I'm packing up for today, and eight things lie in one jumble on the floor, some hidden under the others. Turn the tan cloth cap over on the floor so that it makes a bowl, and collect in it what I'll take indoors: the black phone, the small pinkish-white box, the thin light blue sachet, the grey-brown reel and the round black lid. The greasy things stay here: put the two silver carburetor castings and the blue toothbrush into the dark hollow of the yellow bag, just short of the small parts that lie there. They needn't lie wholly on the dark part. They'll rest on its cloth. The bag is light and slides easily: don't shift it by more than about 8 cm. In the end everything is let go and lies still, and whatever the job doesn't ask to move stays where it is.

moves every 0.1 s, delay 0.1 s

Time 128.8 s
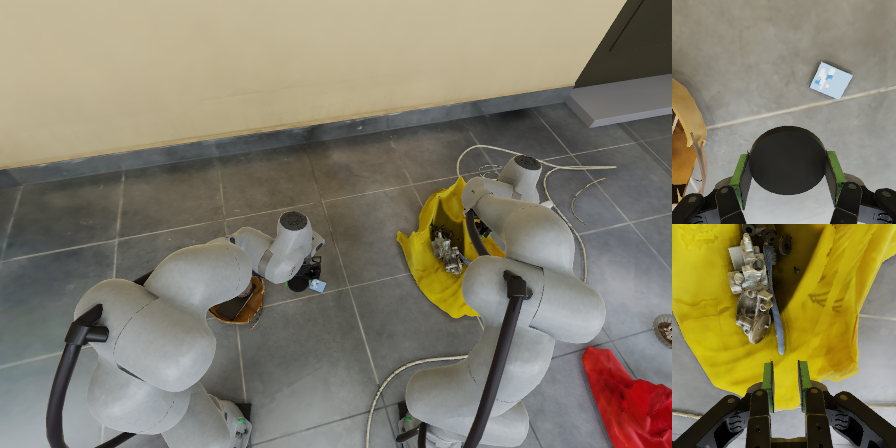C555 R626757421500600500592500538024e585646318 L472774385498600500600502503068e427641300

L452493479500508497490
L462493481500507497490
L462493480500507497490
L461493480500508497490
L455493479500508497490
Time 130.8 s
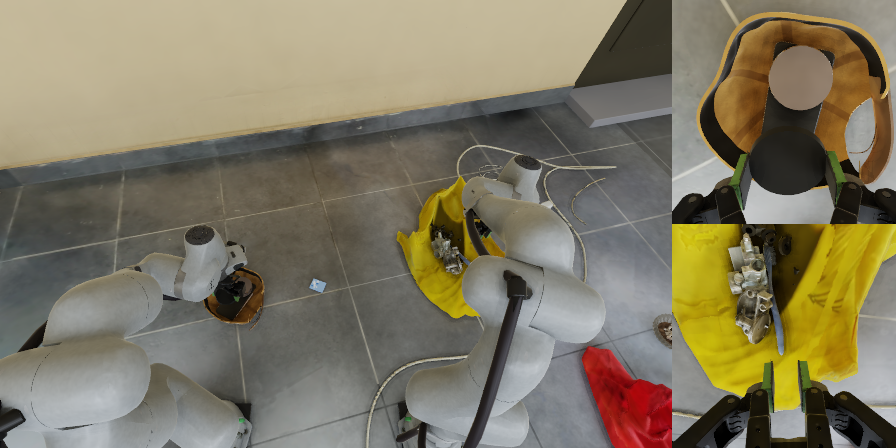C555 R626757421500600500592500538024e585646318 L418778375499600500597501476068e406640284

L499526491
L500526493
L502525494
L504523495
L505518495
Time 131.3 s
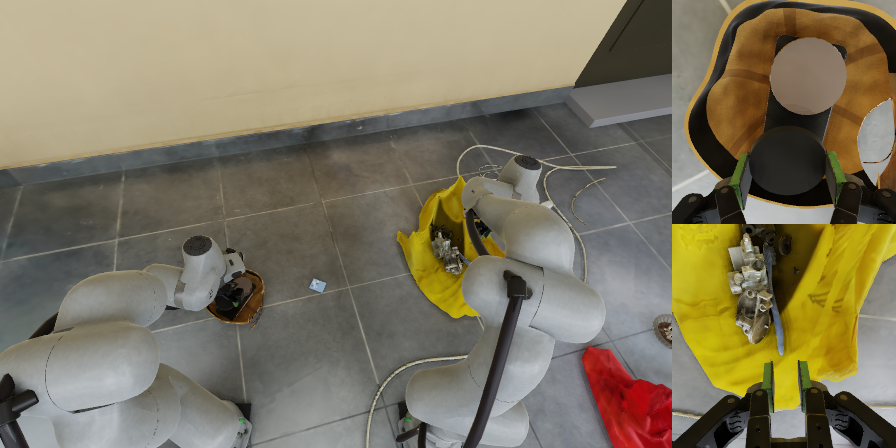C555 R626757421500600500592500538024e585646318 L417786374498600501597502474068e409640289

L506515495
L506513495
L506513495
L505512495
L505512494
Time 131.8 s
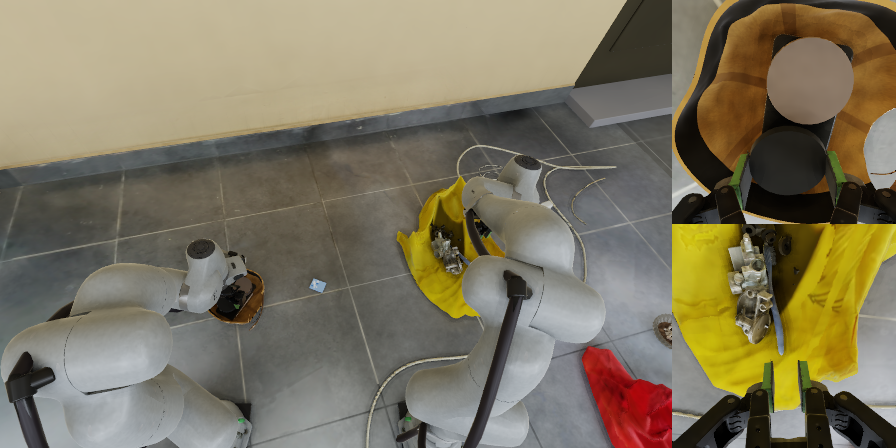C555 R626757421500600500592500538024e585646318 L417790374498600501597502474068e412640294

L505511494
L505509494
L505507494
L505505494499500498514
L505504494499500498513
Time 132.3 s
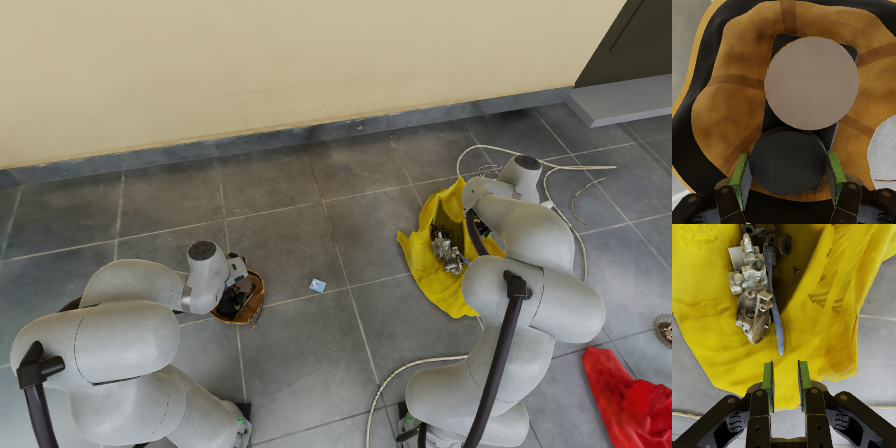C555 R626757421500600500592500538024e585646318 L417791374498600500596502474068e413640297

L505503494499500498513
L505503495500500498508
L503503495
L502502497
L501501498
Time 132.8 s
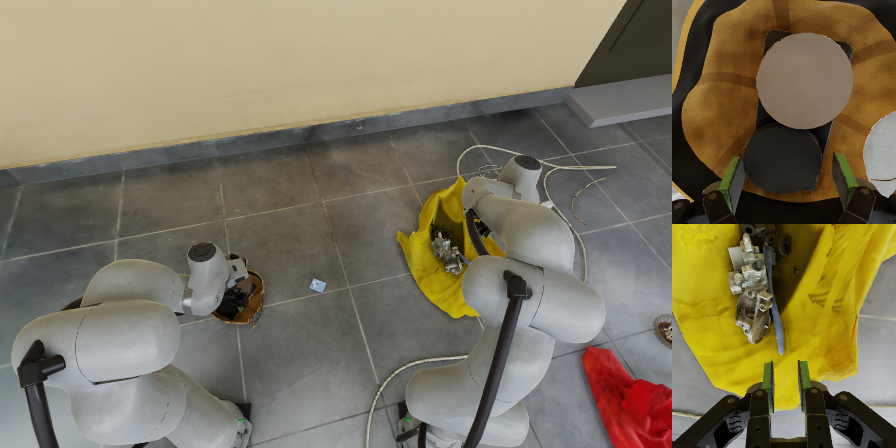C555 R626757421500600500592500538024e585646318 L418792373500600500597500474081e413640297

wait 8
L500492500
L500485500
L503463501
L505442502
L517440507
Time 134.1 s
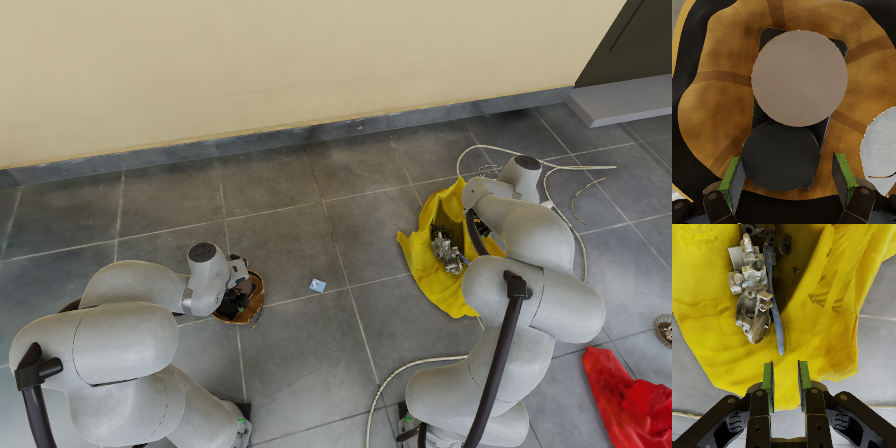C555 R626757421500600500592500538024e585646318 L420789373499600499596500472081e411640294

L526446511501500499500
L531460511
L536476511500500501500
L542487512499500502500
L544492513498500502500
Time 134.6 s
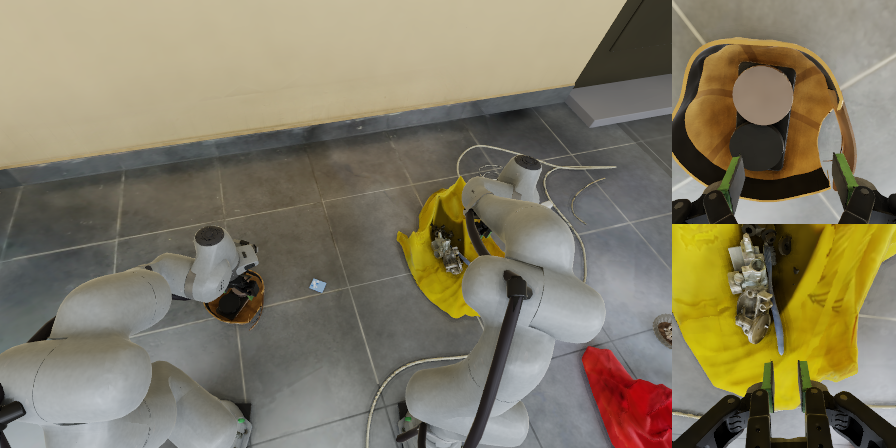C555 R626757421500600500592500538024e585646318 L432776377503600502595498470081e407640285

L544496515498500503500
L542499518497500504500
L541500520497500505500
L541501522497500505493
L542501522498500505493
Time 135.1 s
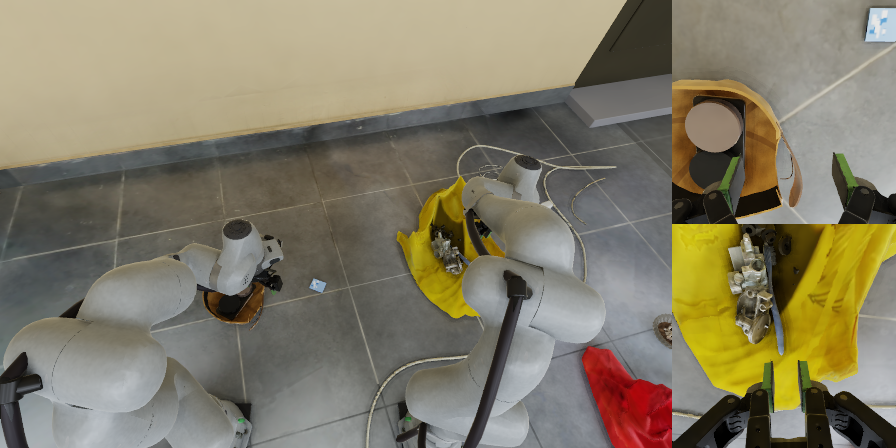C555 R626757421500600500592500538024e585646318 L450774382504600502594497467080e413640292

L542502522498500504493
L543501521498500504500
L543501521498500504500
L543501521498500504500
L544502521498500504495
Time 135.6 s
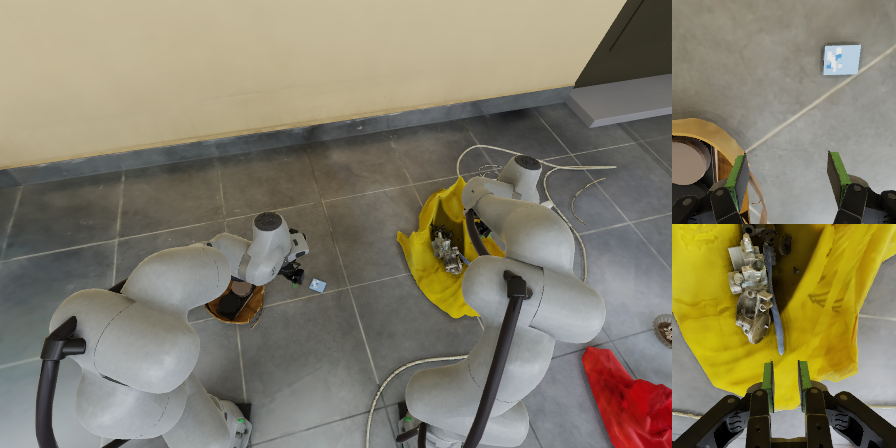C555 R626757421500600500592500538024e585646318 L467775388503600502593498464074e424640300

L544503521497499503495
L544504520497499503495
L541514519497499503500
L537523518498500504500
L532529516498500504500
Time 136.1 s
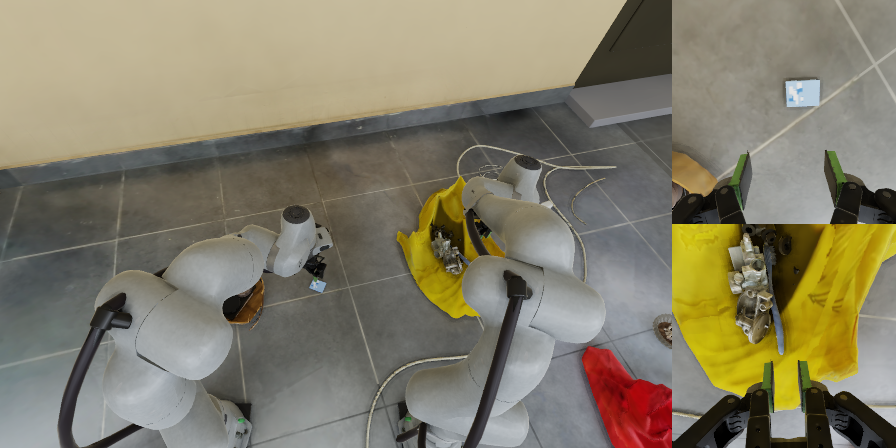C555 R626757421500600500592500538024e585646318 L484777393503600501592498462069e436643307

L522524513498499503500
L514525512
L507523510
L504521508
L503519507
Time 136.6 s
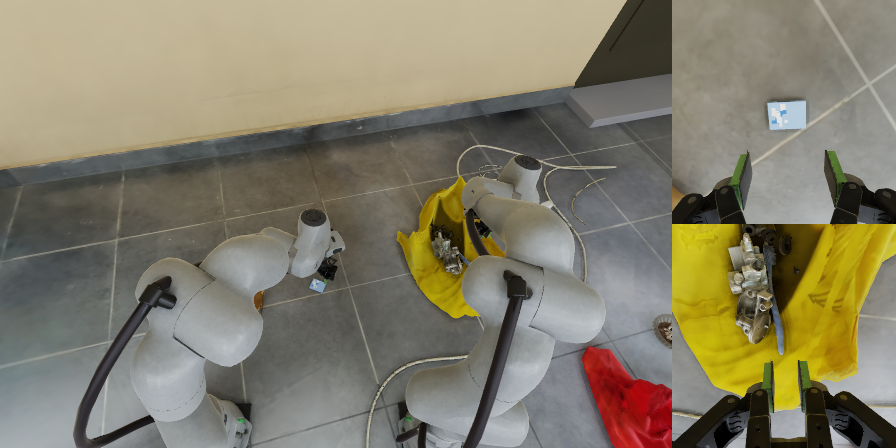C555 R626757421500600500592500538024e585646318 L489786395500600500593500462069e445648313

L502516507
L502514507
L502512507
L502512507
L502512507
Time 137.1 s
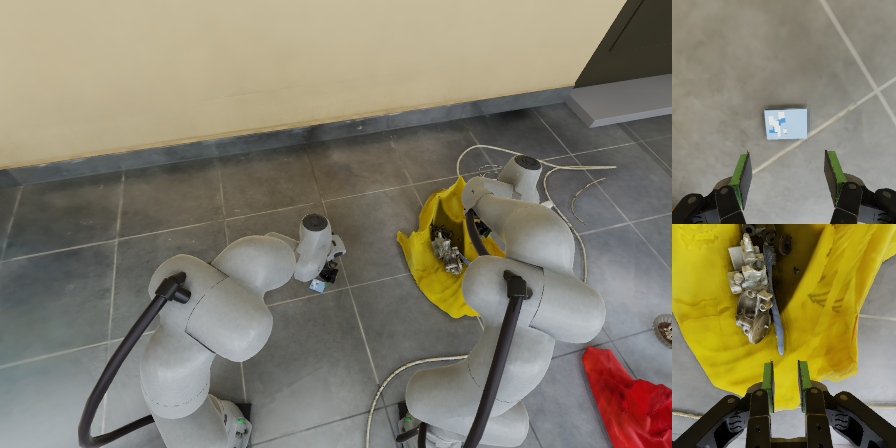C555 R626757421500600500592500538024e585646318 L490791395500600500593500462069e449650316

L501511507
L501508507
L500506507
L500503506
L500502506
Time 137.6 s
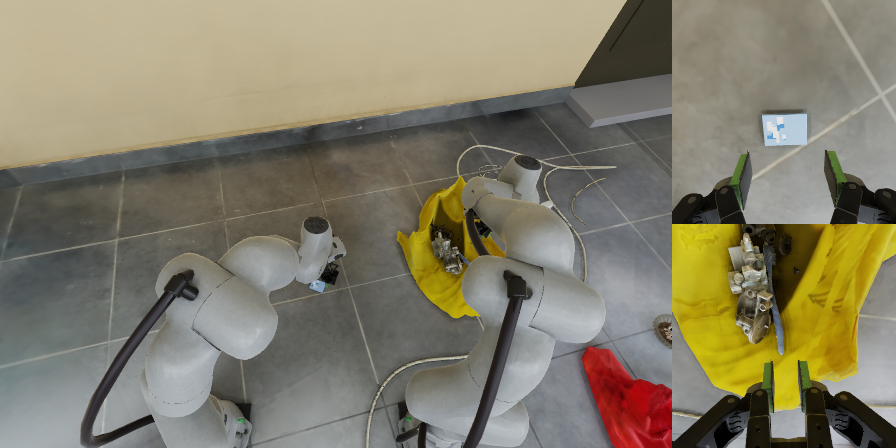C555 R626757421500600500592500538024e585646318 L490794396500600500593500462069e450651317

L500501506
L500501506
L500502505
L500502503
L500502501
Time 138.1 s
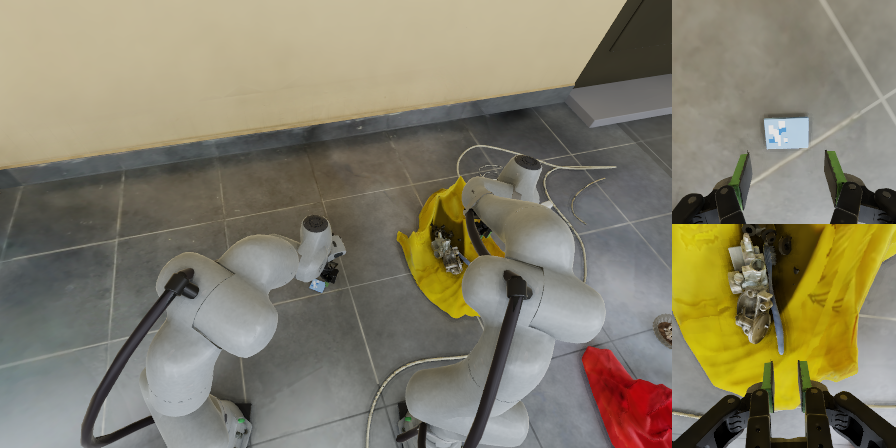C555 R626757421500600500592500538024e585646318 L490794397500600500593500463069e450651318

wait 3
L500498499
L500498498
L500498498
L499499498
L499499498
L500499499
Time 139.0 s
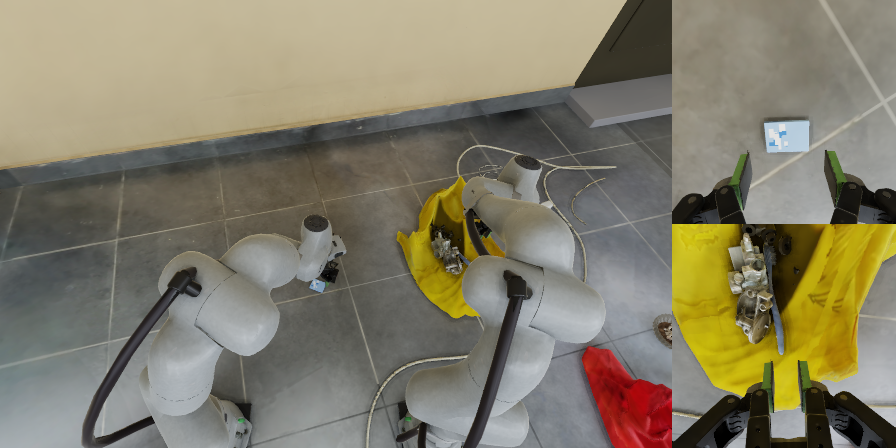C555 R626757421500600500592500538024e585646318 L490794397500600500593500462069e451652318

L500498499
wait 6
L500502499
L500505499
L500508499
L499511499
L499514499
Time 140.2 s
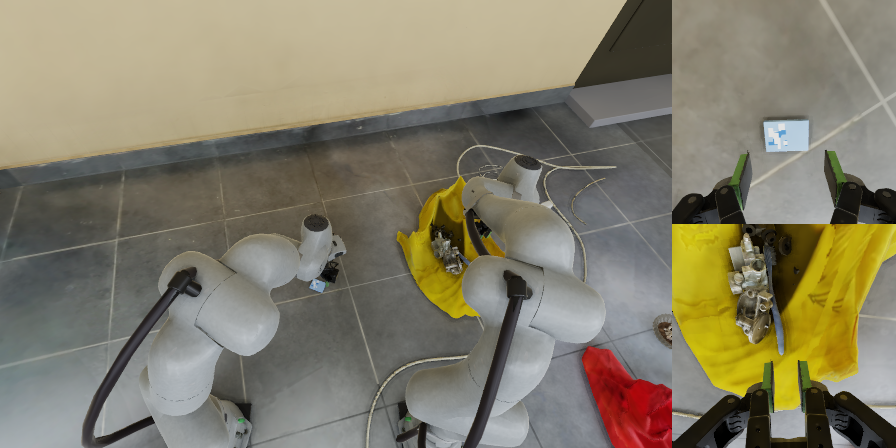C555 R626757421500600500592500538024e585646318 L490794397500600499593499463069e451652319

L499516500
L499518500
L500519501
L500519503
L500520504
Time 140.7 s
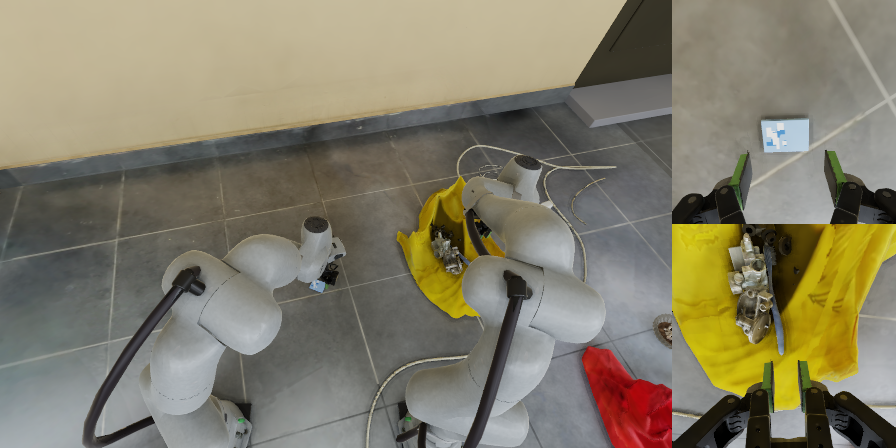C555 R626757421500600500592500538024e585646318 L490797396500600498593499463069e452653320

L500520505
L500520506
L500519506
L500518506
L501517507
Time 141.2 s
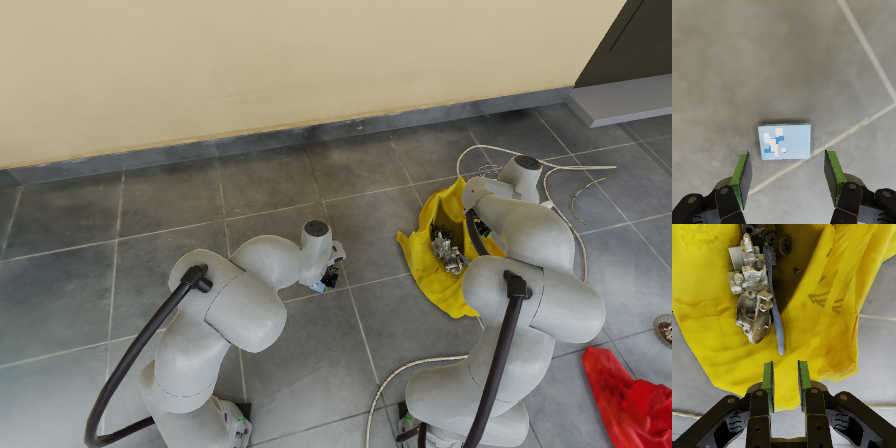C555 R626757421500600500592500538024e585646318 L490801395500600498593500463069e454655321

L501515507
L501515507
L501514507
L501514508
L501514508
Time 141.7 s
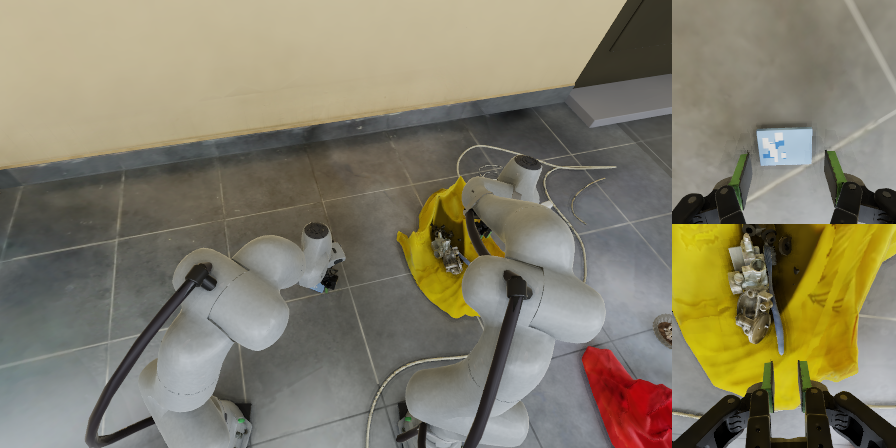C555 R626757421500600500592500538024e585646318 L490803395500600498593500463069e455656322

L501514508
L501515507
L501515507
L501515507
L501513507
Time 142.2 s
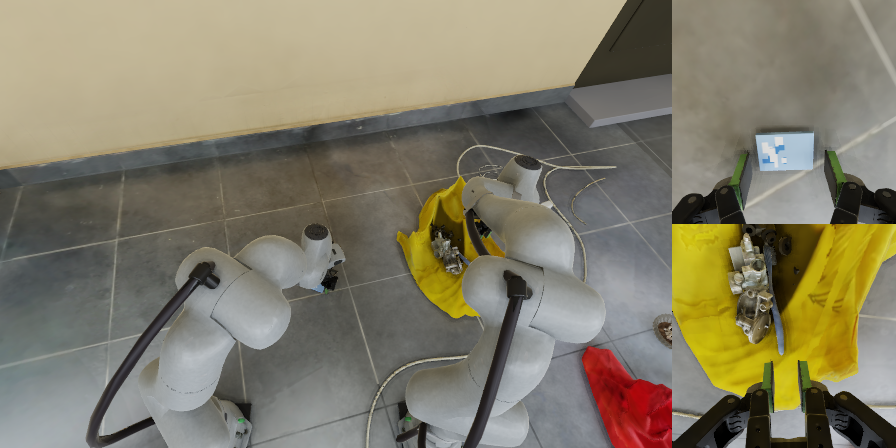C555 R626757421500600500592500538024e585646318 L490805395500600498593500463069e455657323

L501511508
L502510507
L502509507
L501509506
L500508504
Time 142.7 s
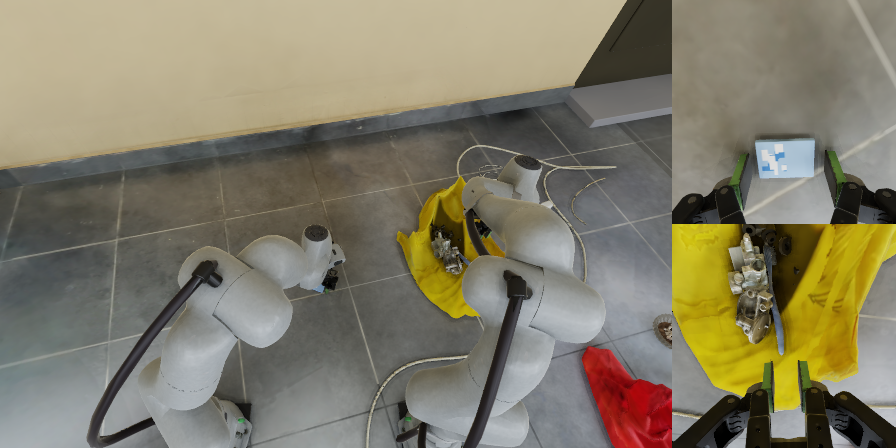C555 R626757421500600500592500538024e585646318 L490806397500600499593499463069e456657324

L500500500
L500500500
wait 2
L500497500
L500494500
L500494500
L499494499
L499495498
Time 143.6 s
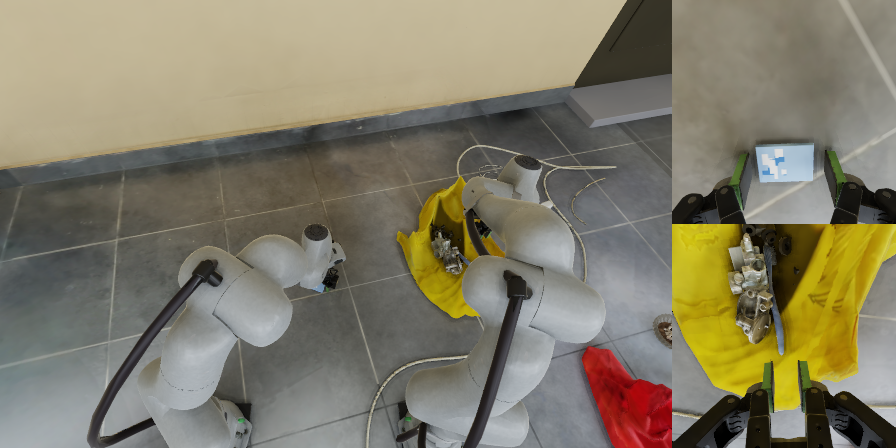C555 R626757421500600500592500538024e585646318 L491806398501600500593499463069e456657324

L498495498
L498495498500500500460
L498495498500500500460
L498495498500500500460
L498498495499500501460
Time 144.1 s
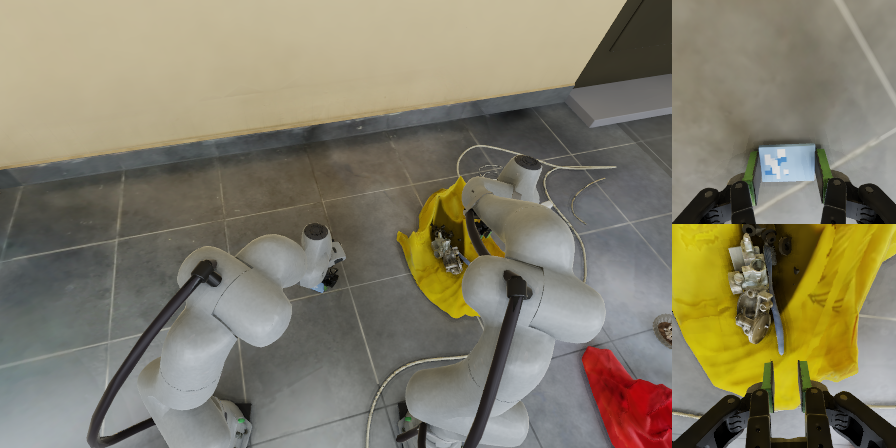C555 R626757421500600500592500538024e585646318 L491805398501600501593499463049e456657324

L498499494499500501460
L498499495499500501460
L499499496499500501460
L499498496
L499498496
L499498497
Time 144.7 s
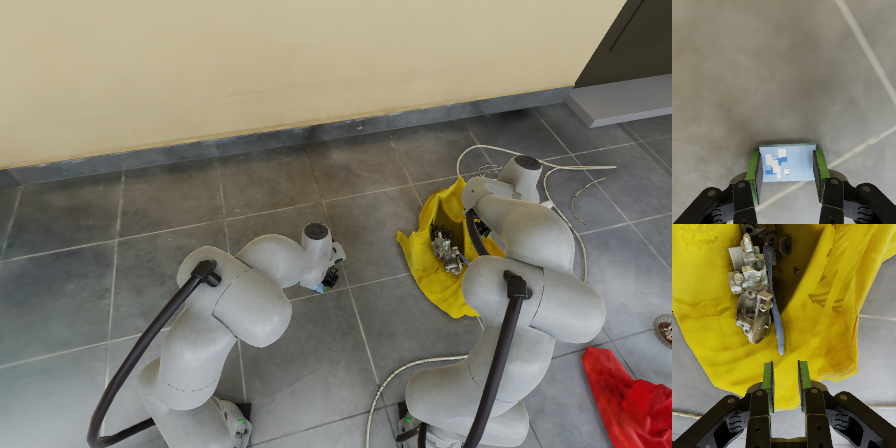C555 R626757421500600500592500538024e585646318 L491805397501600500593499462048e456657324

L498498498
L498491499
L499484500
L499461500
L500439501
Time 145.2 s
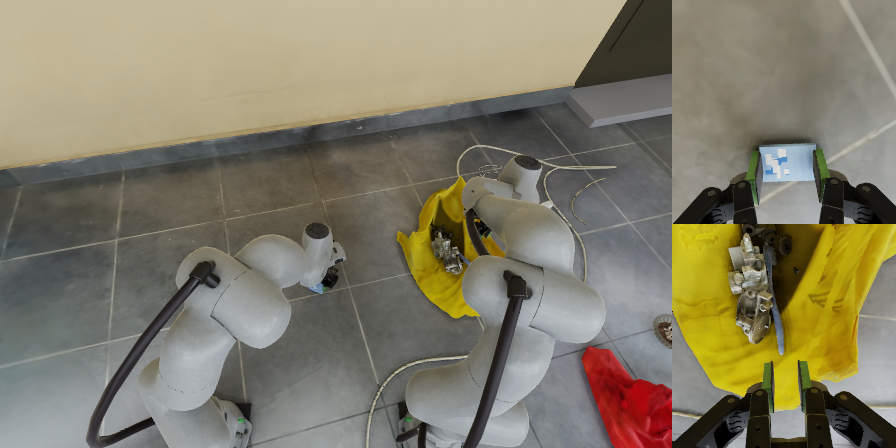C555 R626757421500600500592500538024e585646318 L490803397499600498593500462048e453655321

L501422500
L501413500
L501435499501499497490
L501462499
L501487500
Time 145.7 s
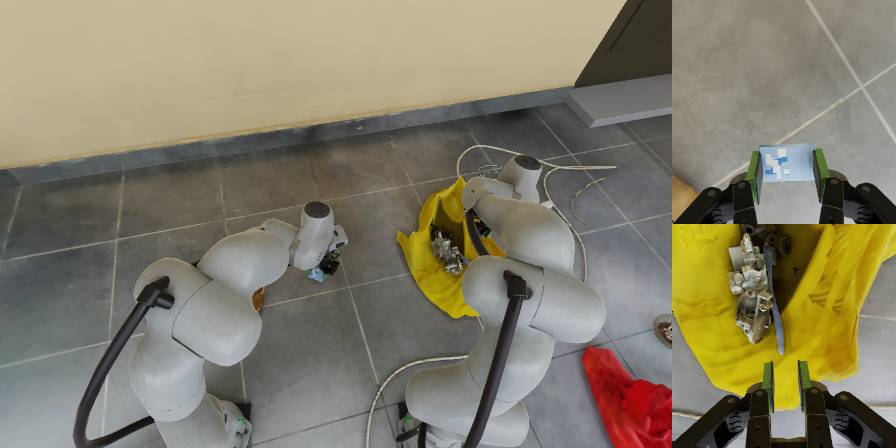C555 R626757421500600500592500538024e585646318 L490777397500600498593499463048e444647312

hold
L502505503
L503503505
L504501507
L504501507
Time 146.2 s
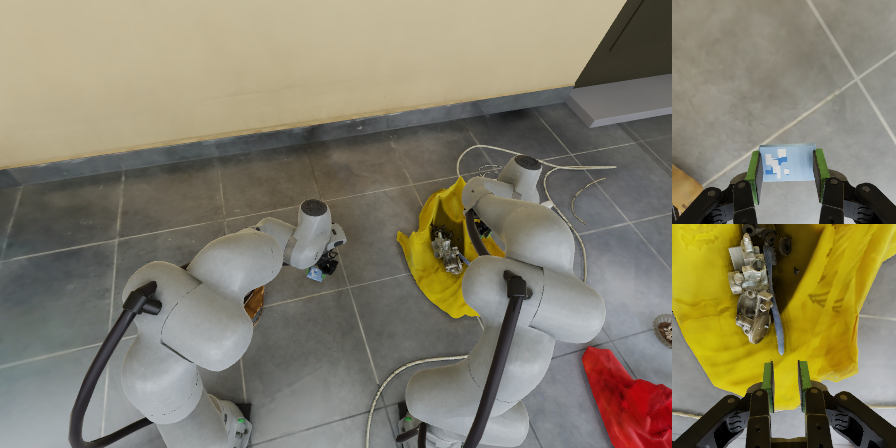C555 R626757421500600500592500538024e585646318 L490777395501600498593499463048e441645311

L503501507
L503502506
L502502504
L502502503
L501501503
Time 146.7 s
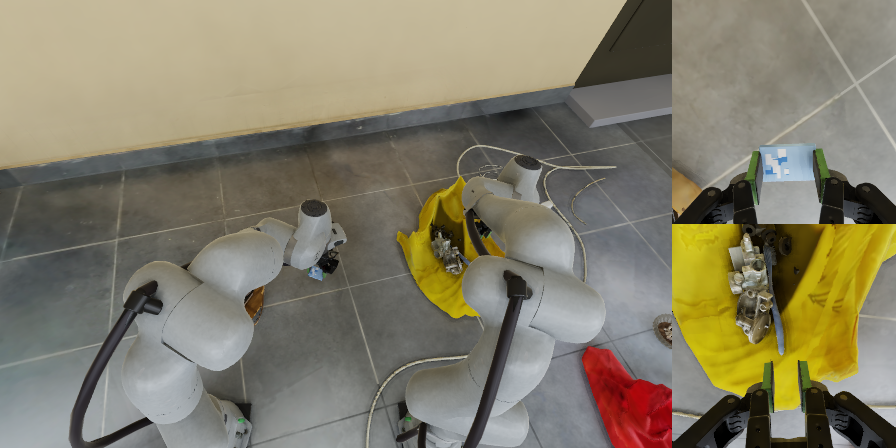C555 R626757421500600500592500538024e585646318 L490777396501600499593499463048e442646311

L501500502
L501500502
hold
hold
hold
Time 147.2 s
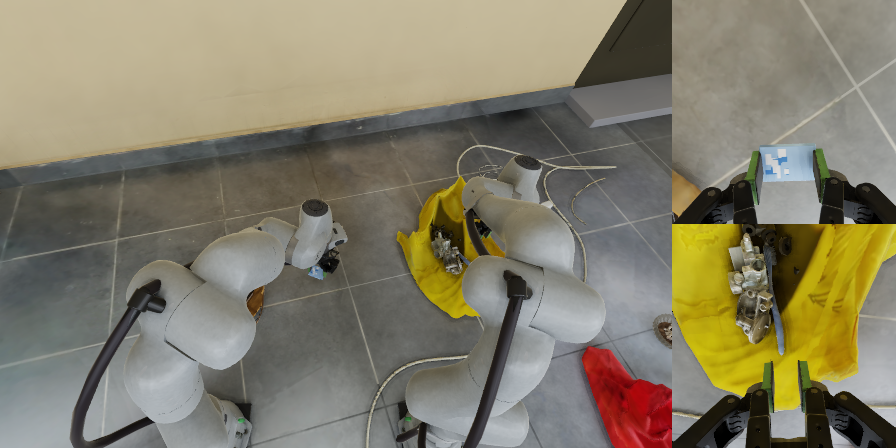C555 R626757421500600500592500538024e585646318 L491777397501600500593499463048e442646311

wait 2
L486495495
L472490491
L460486487
L450486480
L446486474
L445487470
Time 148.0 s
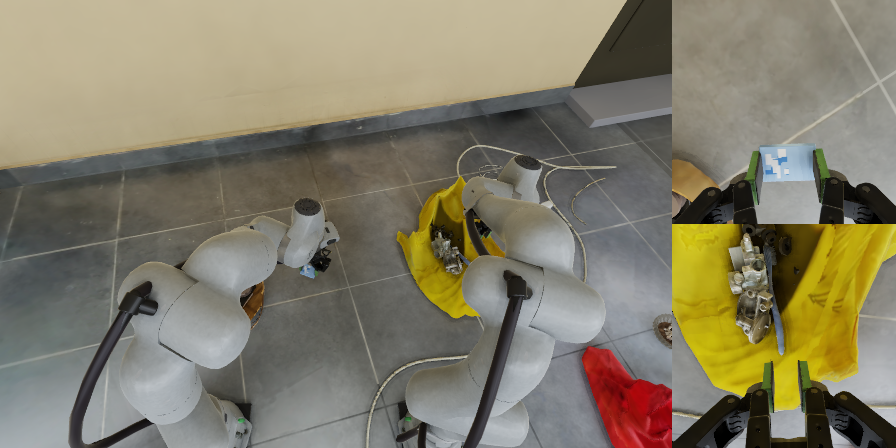C555 R626757421500600500592500538024e585646318 L480776397498600500593502464048e438644309

L458489472500502497490
L460490473500503497490
L459492474501503497490
L455493474501503497490
L463494478501503496490
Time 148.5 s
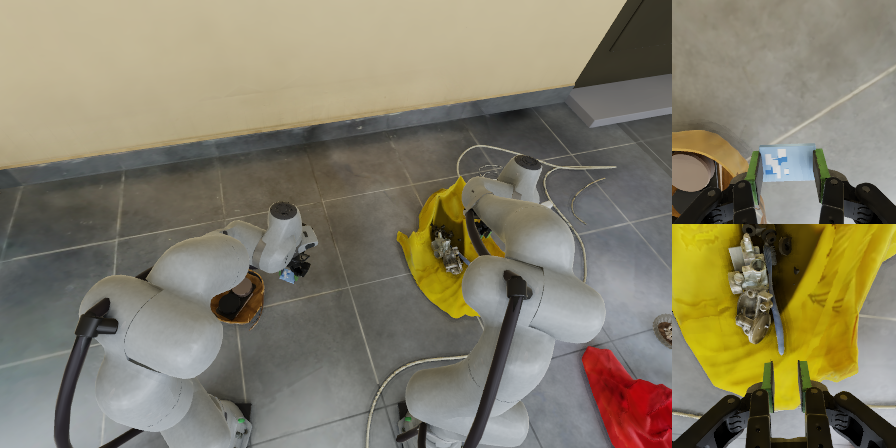C555 R626757421500600500592500538024e585646318 L464775392496600499594503465048e428641304

L462493477501503495490
L461493476501503495490
L456494475501503496490
L465494477501503496490
L465494476501503495490
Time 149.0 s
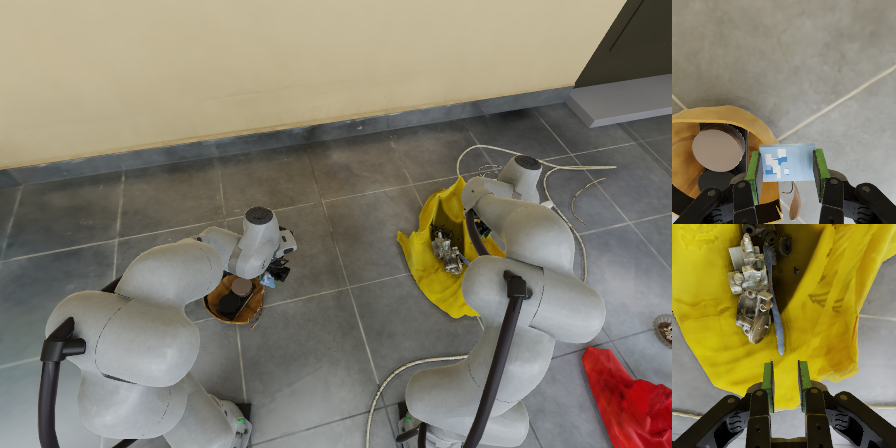C555 R626757421500600500592500538024e585646318 L448775388496600499594503465048e420640298

L465494476501504495490
L459494475501504496490
L468494477501503496490
L468494476502503495490
L467495475501503495490
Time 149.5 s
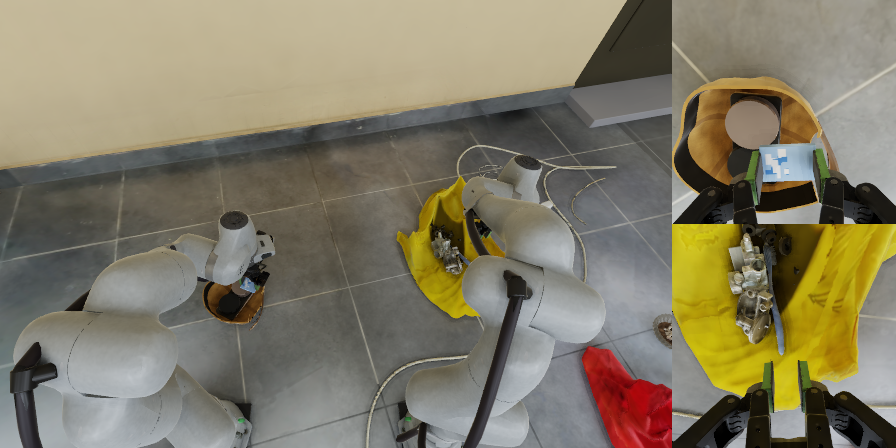C555 R626757421500600500592500538024e585646318 L434775384496600499594503465048e413640292

L461497474501503495490
L470497477501503495490
L472504477501503495490
L477509478502503496490
L482510481502504496490
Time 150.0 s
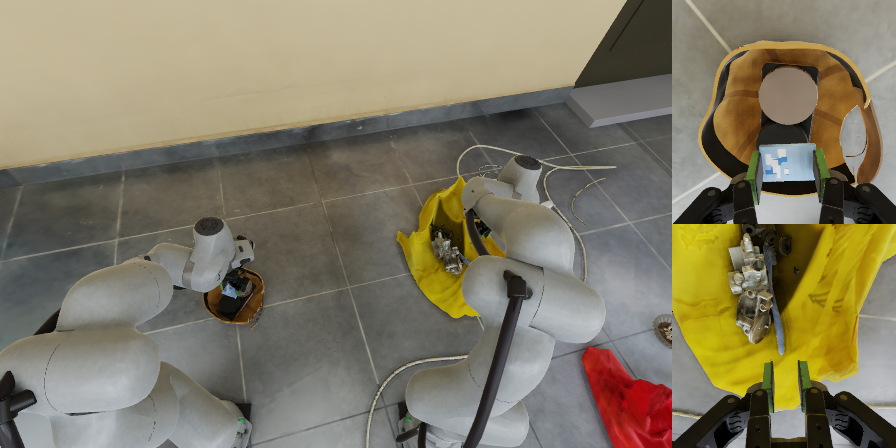C555 R626757421500600500592500538024e585646318 L420776379496600498594503465048e408640287

L491515484502503496490
L499517488502503496490
L503519491502503496490
L503520492501503497490
L502518493500503498490
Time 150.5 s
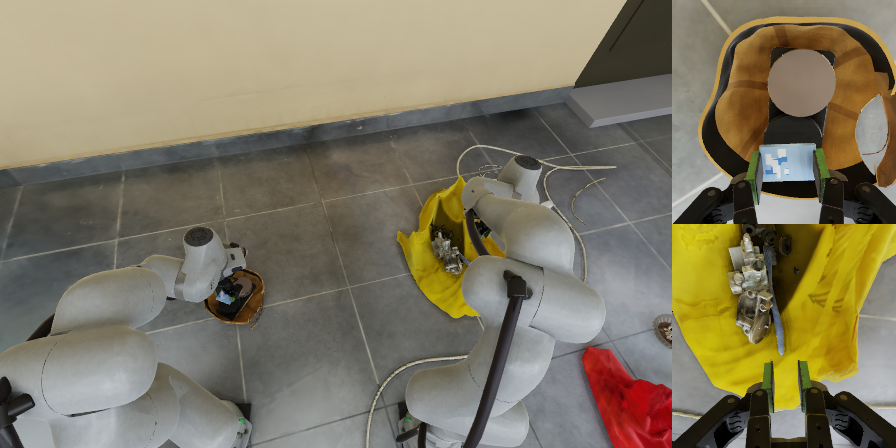C555 R626757421500600500592500538024e585646318 L417781376498600500594502465048e408640288

L503516494500503498490
L504515495500503498490
L506515496500503497490
L506514495499502497490
L506513495499502497490
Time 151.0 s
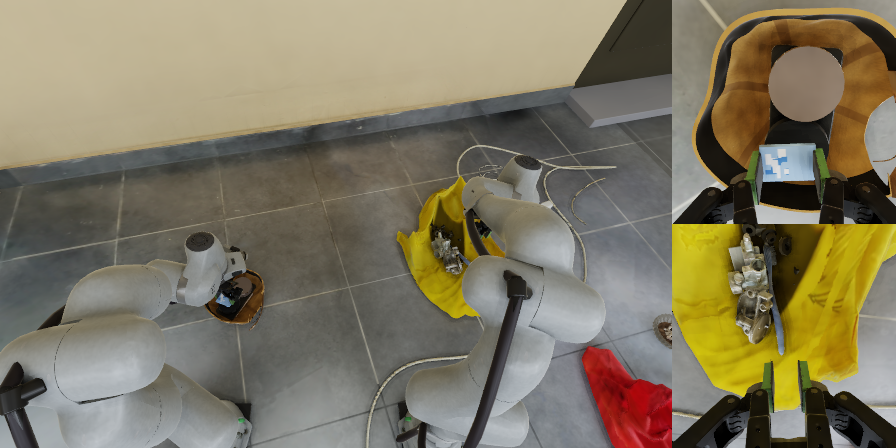C555 R626757421500600500592500538024e585646318 L416785376497600500593503464048e410640291

L506512495499502497490
L506510495500502497490
L506507496500501497490
L506505495500501497514
L506504495500501496514
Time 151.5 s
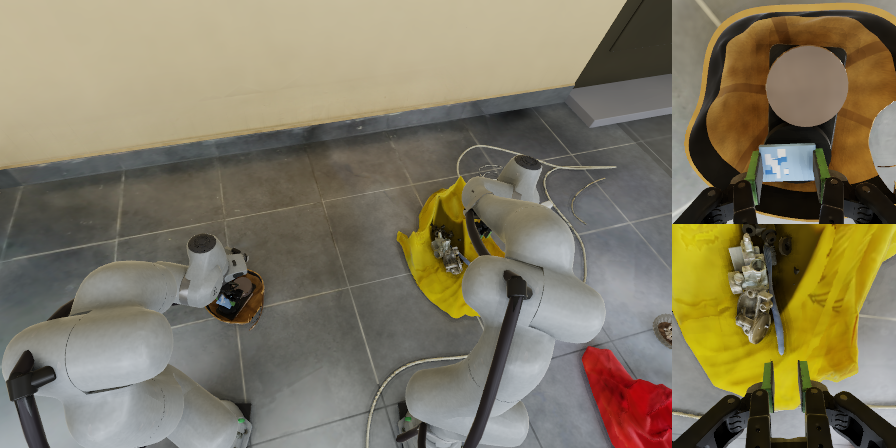C555 R626757421500600500592500538024e585646318 L416787376497600500593503463048e411640294

L507504495500501496514
L507504495500501496510
L506504495500501497500
L504503496
L502501497
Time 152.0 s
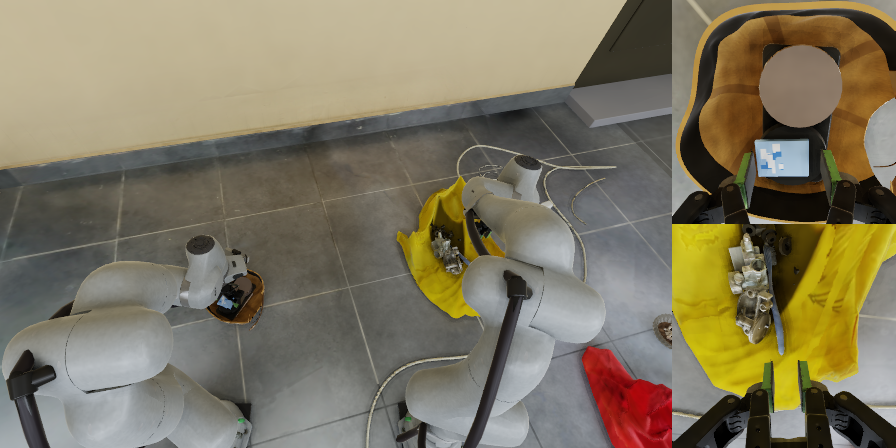C555 R626757421500600500592500538024e585646318 L418788375499600500593501463062e411640294

L501500499
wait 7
L500493501
L500488501
L500468500
L500449500
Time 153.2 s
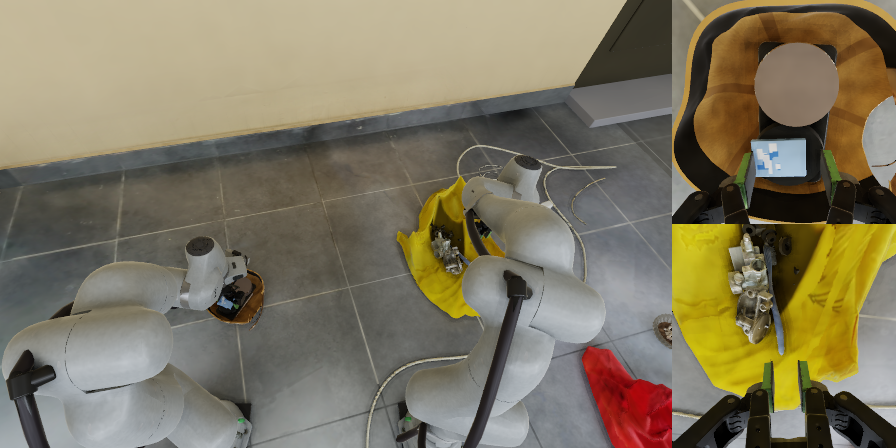C555 R626757421500600500592500538024e585646318 L418788375500600500593500462062e410640291

L499431500
L496420499
L493417498
L491418496502498502500
L490441495502498503500
